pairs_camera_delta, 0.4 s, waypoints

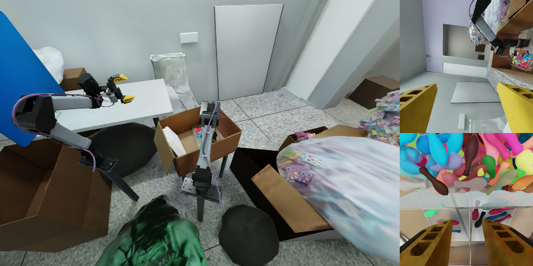R 71 67 1080, -1 70 72, 97 -18 18, 43. L -389 -244 762, 99 -11 3, 6 75 66, 93. Camera 715, 1 -68 -74

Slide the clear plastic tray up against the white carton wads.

R: position x=+2 y=+2 z=+6 rotation rx=+0.7 ry=+0.2 rz=-0.1 grip=-1 | L: position x=+0 y=+0 z=+0 rotation rx=+0.0 ry=+0.0 rz=+0.1 grip=+1
